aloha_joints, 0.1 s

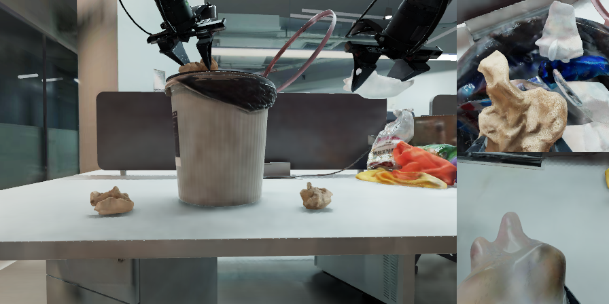R joints 1 85 75 -27 -6 -1, 449 -271 236, 76 12 -64, 12 -99 -4, 55. L joints -28 117 127 -49 -5 -3, 509 70 297, 72 -27 -64, -35 -94 0, 42. Camera -33 -7 122, 100 2 -2, 2 -100 0
[-0.482, 2.034, 2.217, -0.859, -0.092, -0.049, 0.48, 0.014, 1.478, 1.304, -0.473, -0.103, -0.022, 0.63]

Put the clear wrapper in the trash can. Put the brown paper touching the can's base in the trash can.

[-0.472, 2.097, 2.235, -0.806, -0.114, -0.061, 0.00, 0.080, 1.432, 1.314, -0.537, -0.114, -0.012, 0.17]
